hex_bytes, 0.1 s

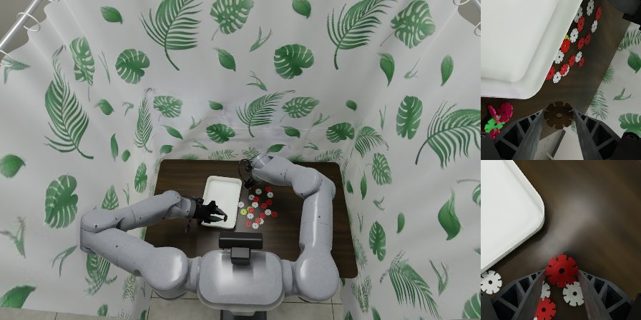R 40 1268 624, -19 97 13, 72 4 70, 31. L -93 1201 424, 81 59 -2, 55 -75 37, 31. Camera 1320, -1 85 52, 100 1 0

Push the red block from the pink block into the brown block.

7C977D7BB83481984FB02800800800800800800B2A
